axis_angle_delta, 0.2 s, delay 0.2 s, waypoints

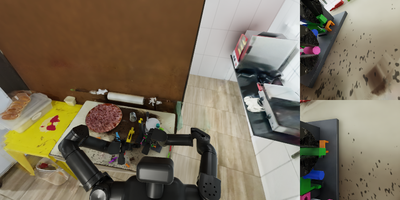R 436 0 68, 23 -9 -97, 39 92 0, 14. L 413 119 66, 39 -60 -70, 33 80 -50, 15. Camera -121 26 1207, 68 1 -73, 4 -100 2

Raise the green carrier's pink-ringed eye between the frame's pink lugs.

right rotation: 0.83 -0.49 -0.27 0.7; gripper: 0.0
left position: 0.4 -0.3 -0.1; rotation: -0.18 0.84 -0.51 0.3; gripper: 0.0
